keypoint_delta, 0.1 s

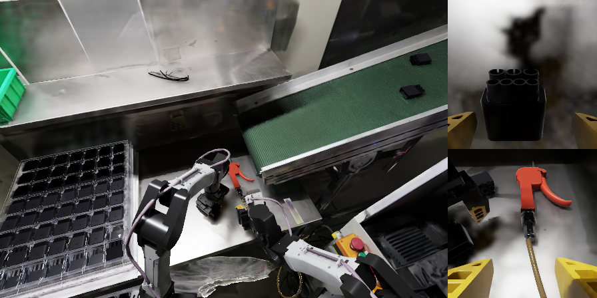R 84 744 361, -25 50 83, 96 -1 29, 47. L -43 807 402, 2 100 2, 62 -3 78, 74. Camera 841, 0 76 65, 100 0 0

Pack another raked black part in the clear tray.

R500500500496500499505500501 L497510493501502498494498492
